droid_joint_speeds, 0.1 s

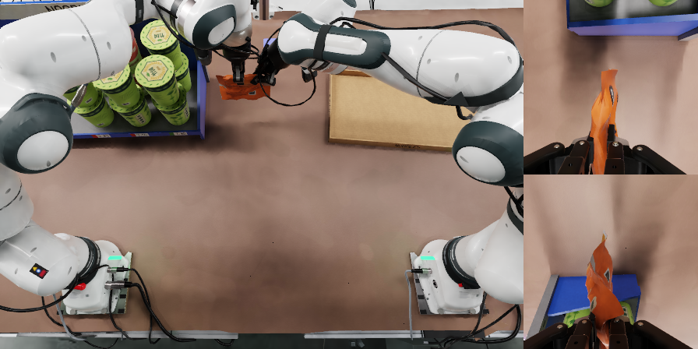R joints 44 26 -2 -97 45 141 101, 511 43 226, 0 58 -82, -100 0 0, 15. L joints -31 25 -12 -92 5 116 -136, 510 87 226, 0 0 -100, 100 2 0, 15. Camera -91 13 1034, 35 1 -94, 0 -100 -1

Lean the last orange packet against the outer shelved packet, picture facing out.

[0.00, 0.00, 0.00, 0.00, 0.00, 0.00, -0.01, 0.94, 0.00, 0.00, 0.00, 0.00, 0.00, 0.00, 0.00, 1.00]
